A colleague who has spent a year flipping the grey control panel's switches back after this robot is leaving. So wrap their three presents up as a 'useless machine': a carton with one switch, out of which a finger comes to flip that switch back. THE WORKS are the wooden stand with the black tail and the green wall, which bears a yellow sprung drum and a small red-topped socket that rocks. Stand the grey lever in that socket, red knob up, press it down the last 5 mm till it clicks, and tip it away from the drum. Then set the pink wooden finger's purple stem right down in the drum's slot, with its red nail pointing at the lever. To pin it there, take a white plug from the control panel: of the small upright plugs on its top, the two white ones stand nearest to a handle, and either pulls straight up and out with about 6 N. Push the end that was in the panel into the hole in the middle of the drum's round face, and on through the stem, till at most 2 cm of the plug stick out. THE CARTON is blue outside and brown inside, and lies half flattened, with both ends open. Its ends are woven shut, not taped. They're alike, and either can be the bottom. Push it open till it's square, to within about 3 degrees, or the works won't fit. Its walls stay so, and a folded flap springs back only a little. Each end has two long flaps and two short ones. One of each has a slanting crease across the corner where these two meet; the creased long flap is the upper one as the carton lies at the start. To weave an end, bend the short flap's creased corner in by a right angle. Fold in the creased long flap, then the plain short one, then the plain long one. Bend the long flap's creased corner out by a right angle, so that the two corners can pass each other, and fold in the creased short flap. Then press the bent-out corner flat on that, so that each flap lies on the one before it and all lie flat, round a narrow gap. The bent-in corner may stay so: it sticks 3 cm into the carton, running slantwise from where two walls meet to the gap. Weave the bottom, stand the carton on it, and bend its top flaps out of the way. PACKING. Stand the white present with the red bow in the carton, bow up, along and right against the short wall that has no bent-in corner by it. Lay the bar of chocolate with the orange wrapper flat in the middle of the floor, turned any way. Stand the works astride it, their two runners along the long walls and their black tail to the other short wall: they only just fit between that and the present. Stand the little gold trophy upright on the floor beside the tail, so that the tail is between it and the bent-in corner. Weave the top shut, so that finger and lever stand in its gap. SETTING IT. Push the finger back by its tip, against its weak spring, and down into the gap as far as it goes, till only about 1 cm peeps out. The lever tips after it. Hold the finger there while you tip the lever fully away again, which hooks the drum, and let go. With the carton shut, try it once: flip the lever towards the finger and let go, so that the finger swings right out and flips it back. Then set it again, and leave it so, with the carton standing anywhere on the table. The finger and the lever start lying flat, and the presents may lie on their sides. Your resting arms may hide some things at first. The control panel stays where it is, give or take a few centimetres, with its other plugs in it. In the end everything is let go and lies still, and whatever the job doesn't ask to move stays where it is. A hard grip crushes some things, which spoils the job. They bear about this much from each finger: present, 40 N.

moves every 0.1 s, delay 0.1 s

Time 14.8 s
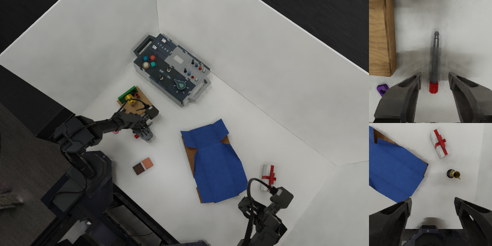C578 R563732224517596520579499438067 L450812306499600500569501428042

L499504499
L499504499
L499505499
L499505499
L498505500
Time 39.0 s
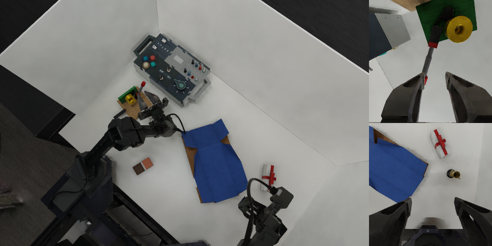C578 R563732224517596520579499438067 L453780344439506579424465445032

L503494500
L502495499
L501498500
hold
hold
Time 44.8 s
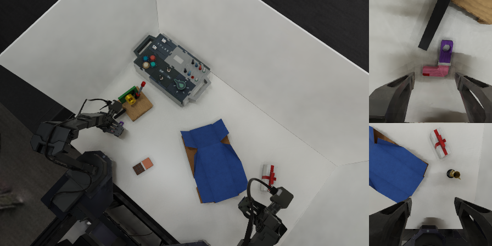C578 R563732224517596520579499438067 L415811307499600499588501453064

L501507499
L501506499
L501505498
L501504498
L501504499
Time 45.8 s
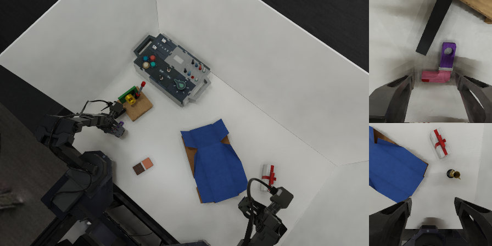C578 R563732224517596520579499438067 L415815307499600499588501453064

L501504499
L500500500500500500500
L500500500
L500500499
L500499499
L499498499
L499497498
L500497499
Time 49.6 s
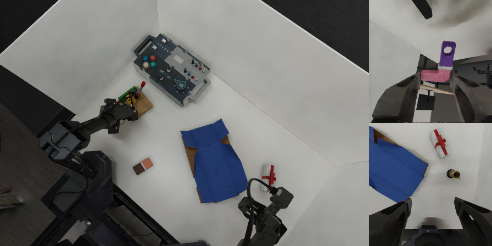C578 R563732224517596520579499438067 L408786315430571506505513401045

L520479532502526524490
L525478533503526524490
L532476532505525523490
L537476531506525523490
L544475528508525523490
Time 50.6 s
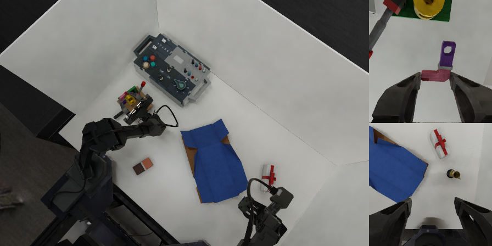C578 R563732224517596520579499438067 L438769337430509571429503429045

L509506516505506505490
L503502509503502501490
L502499504
L503498503
L502497502
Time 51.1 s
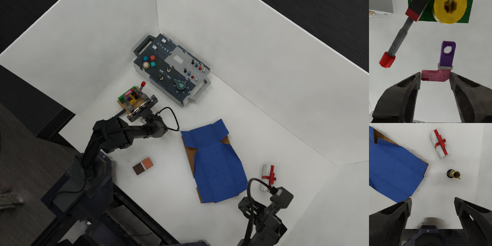C578 R563732224517596520579499438067 L441770340436502577423500436045

L502498502
L501498502
L500498501
hold
hold
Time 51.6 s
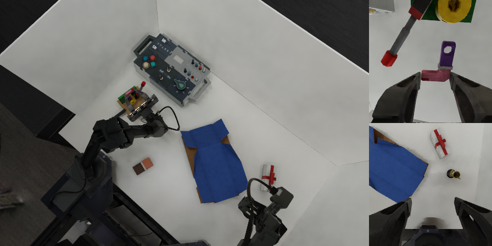C578 R563732224517596520579499438067 L442770341436501577423501436045

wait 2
L501503500
L502507500501501500490
L502509501501502500490
L503510501
L503509500500503500490
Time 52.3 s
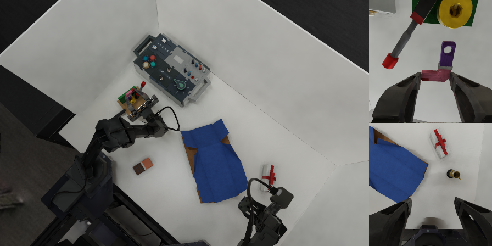C578 R563732224517596520579499438067 L442772341437500577423503437045

L503510500
L502507499
L501505499
L501503499
L501502499
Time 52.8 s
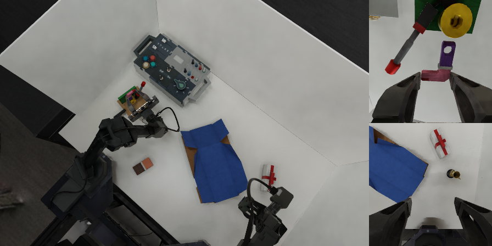C578 R563732224517596520579499438067 L442774341438500578422503438045

L501502499
L501502499
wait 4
L500502500
L498505501500499499490
L498505501
L498505501
L498507501
L499506501
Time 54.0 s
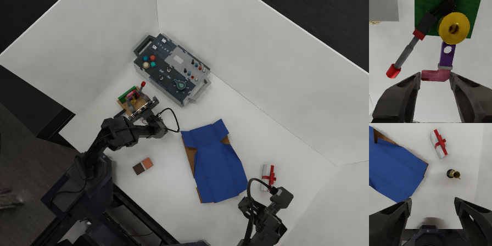C578 R563732224517596520579499438067 L442776341438500579422503438045

L500507501
L500508501
L500508501
L500508501
L500507501
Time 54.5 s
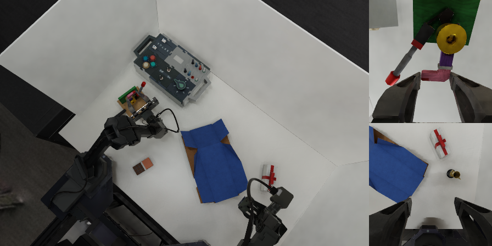C578 R563732224517596520579499438067 L442779341438500578422503438045

L500506501
L500507501
L500508501
L501507501
L500506501
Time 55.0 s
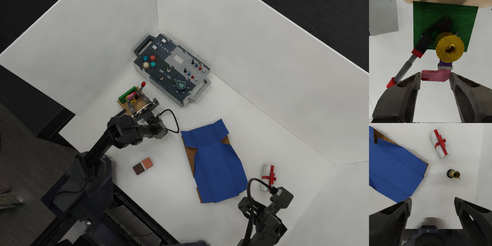C578 R563732224517596520579499438067 L442782341438501578422503438045

L500507501
L500506501
L500500500500500500490
hold
hold
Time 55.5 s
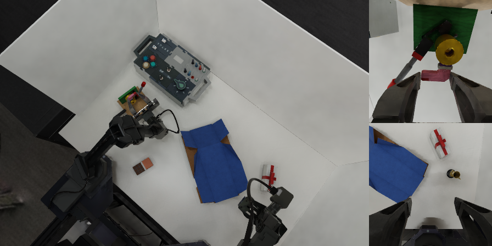C578 R563732224517596520579499438067 L442783341438499578422503438045

hold
L500501500500500500514
L500501500500500500512
L500500500500500500509
hold
hold
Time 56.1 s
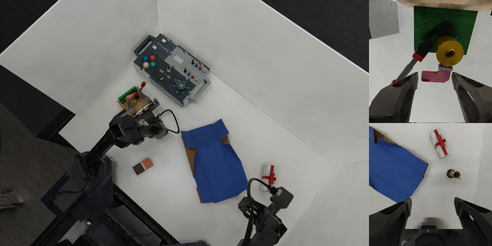C578 R563732224517596520579499438067 L442784341438500578422503438054

hold
L504497494
L507496490
L510494488
L508495492
L507494494
L506494495
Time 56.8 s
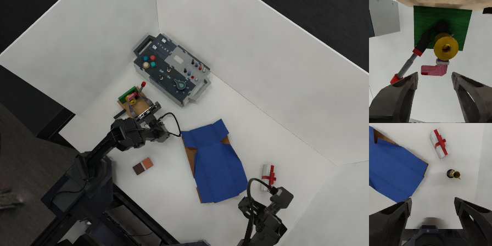C578 R563732224517596520579499438067 L444783338438499579421502438054

L507493494
L509492494
L509492494
L509492495
L507493497
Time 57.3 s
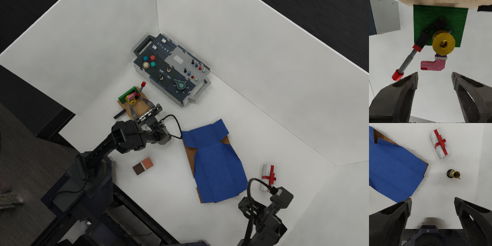C578 R563732224517596520579499438067 L446782335438499578422501438054

L505493499
L504494500
L503495501
L503495501
L503495501
L503496501
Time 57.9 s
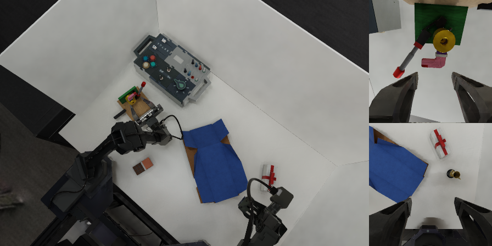C578 R563732224517596520579499438067 L447781335438499578422502438054

L502498500
hold
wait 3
L503494492501497495500
L507488484501494490500
L502497484503489482500
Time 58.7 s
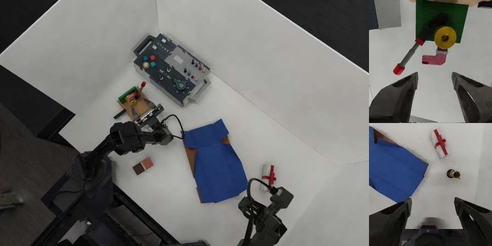C578 R563732224517596520579499438067 L448780333436501577423505436054

L494510488504485476500
L489520491505482473500
L489522493506480472500
L491522492507479472500
L494521491507478472500
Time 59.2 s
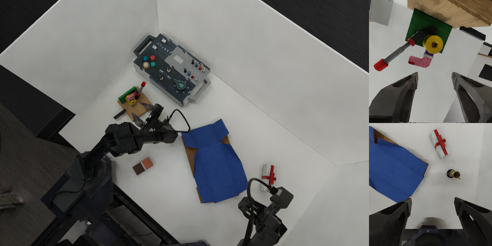C578 R563732224517596520579499438067 L446784327424522561447534422054

L498520490508478473500
L500520490508477474500
L503519490508476475500
L506518491509475475500
L509518491509475476500
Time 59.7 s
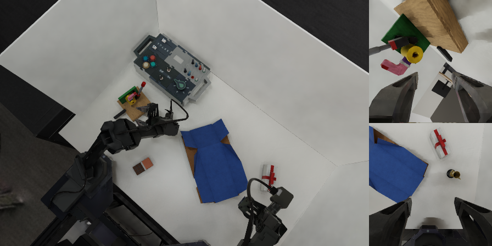C578 R563732224517596520579499438067 L446793322420546539492556418054

L511517491509474477500
L515515492509474477500
L517514493509473478500
L519512494509472478500
L521511495509472479500
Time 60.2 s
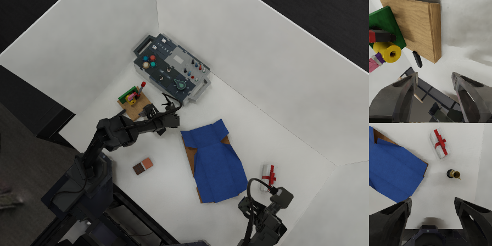C578 R563732224517596520579499438067 L452799317429568517542561432054

L523509496508471480500
L525507497508471480500
L527505499508470481486
L529503501507469481486
L530501502506469482484
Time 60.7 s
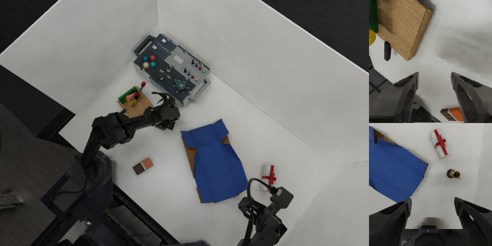C578 R563732224517596520579499438067 L462803314447585499580549466047

L531500505506469482492
L532497506505468483495
L533495508505468483500
L533493510504468484500
L534491511503468484500
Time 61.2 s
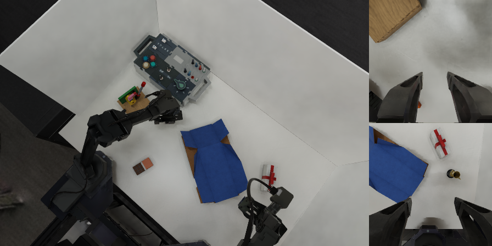C578 R563732224517596520579499438067 L475803314472595486595529511038

L534488513502468484500
L534486515502467484500
L534483518501467484500
L533482520500467485500
L533480522499467485500
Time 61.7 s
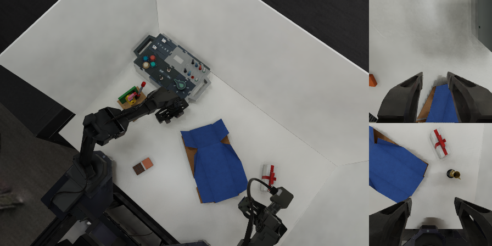C578 R563732224517596520579499438067 L489798317501598481583510555038

L533478523498467484500
L531475525497468484500
L530473526496468484500
L528470528495468485500
L527469529495468484500
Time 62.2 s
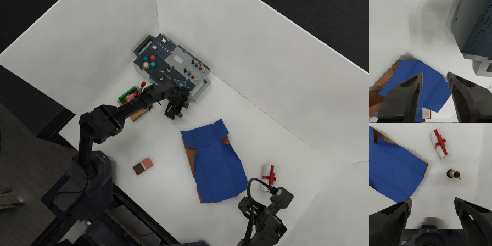C578 R563732224517596520579499438067 L502790325529594483549500587038

L524472535495472486500
L521474540496476488500
L516484549498484492500
L511495555498491496500
L508501559499495499500
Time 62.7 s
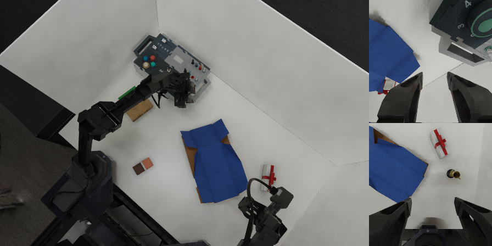C578 R563732224517596520579499438067 L512779339549587491518500598038

L505503561499497500500
L505504561
L506503560
L503503541
L499502522
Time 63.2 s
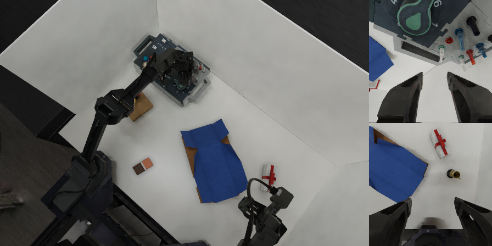C578 R563732224517596520579499438067 L515779362549587491517501599038

L500500510
L500501506
L500502505
L499502505
L500501504
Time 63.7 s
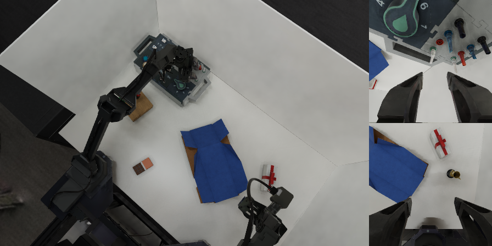C578 R563732224517596520579499438067 L515780365549587491516501599038

L499500503
L499500503
L499500502
hold
hold
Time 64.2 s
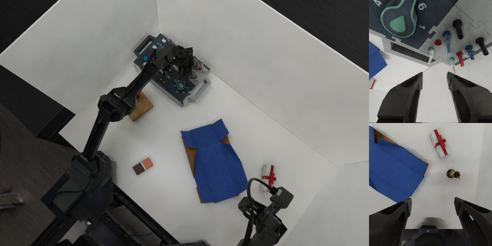C578 R563732224517596520579499438067 L515780366549587492515501599038

hold
hold
L501503498500500500484
L501506497500500500484
L501508497500500500490
L501509495
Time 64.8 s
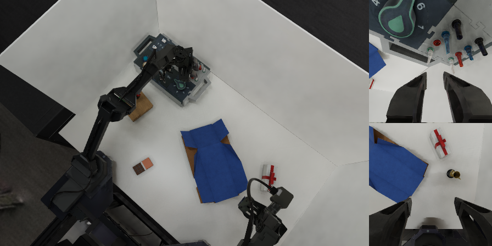C578 R563732224517596520579499438067 L516781366550586492514500599024

L502510494
L502509493
L501506494
L501504494
L502502495
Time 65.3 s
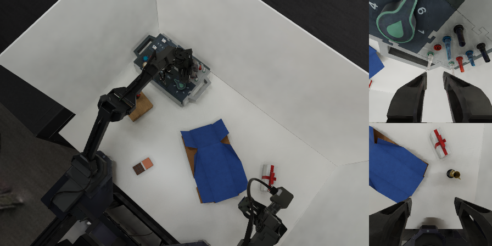C578 R563732224517596520579499438067 L515783366550586493513501599024

L502501495
L502502495
L501501496
L502501496
L501499498
hold
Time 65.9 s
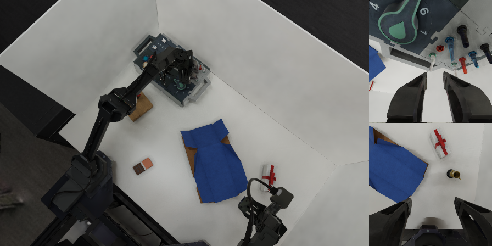C578 R563732224517596520579499438067 L516784365550586492514501599024

hold
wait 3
L500503499
L500505500
L501506500
L501506499
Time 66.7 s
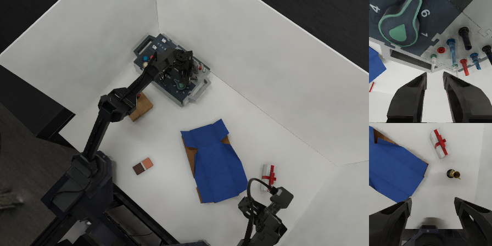C578 R563732224517596520579499438067 L516785365549587492514501599024

L501508498
L501509498
L501507499
L501504499
L501503500
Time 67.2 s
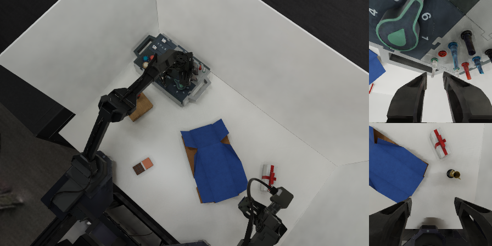C578 R563732224517596520579499438067 L516787364550586492514501599024

L500503499
L501503500499500500476
L501503500499500500476
L500504500500500500488
L500503502
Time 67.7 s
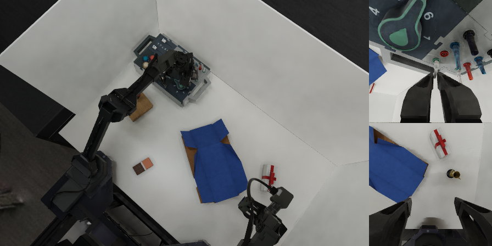C578 R563732224517596520579499438067 L516787364550586491515501599005

L500502502
L500502501
L499502501
L499502501
L499502501
L499502501
L499502501
L499502501
L499502501
L499502501
L499502501
L499498501
L499493501
L499488500
L500482501
L499474501
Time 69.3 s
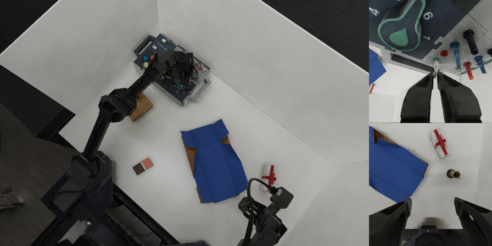C578 R563732224517596520579499438067 L516787364549587492515501599005

L500465502
L501468502
L500475502
L500481503
L501482503
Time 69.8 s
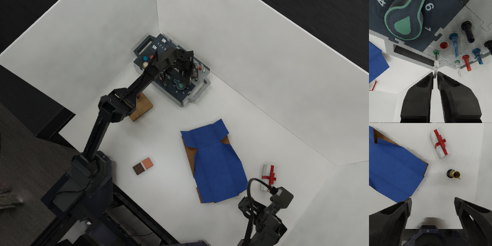C578 R563732224517596520579499438067 L516783363548587490515502599005

L500483503
L501486501
L500492501
L500496501
hold
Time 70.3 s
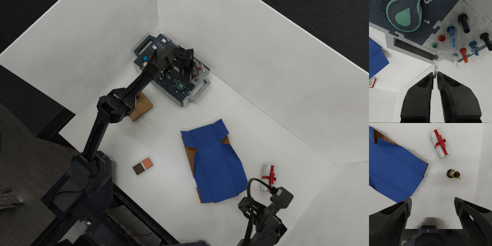C578 R563732224517596520579499438067 L516778364550586492515501599005

hold
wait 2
L503482486
L506463471
L506456460500501502496
L507462452499504504496
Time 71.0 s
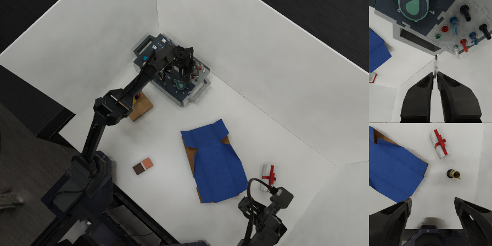C578 R563732224517596520579499438067 L517769360550586494513500599005

L494494452499510512496
L480522455499516520496
L468540460499519527496
L464544462499521529496
L460542464500522529496
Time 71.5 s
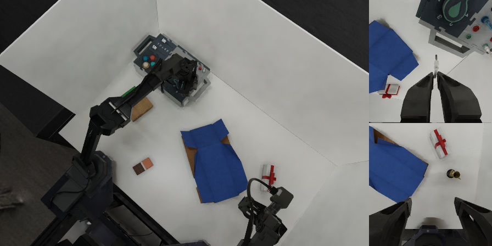C578 R563732224517596520579499438067 L511768342528595487530505595005

L458541466499523529496
L456536469499523530496
L454533471498522530496
L453531474498522531496
L452530476498522531496
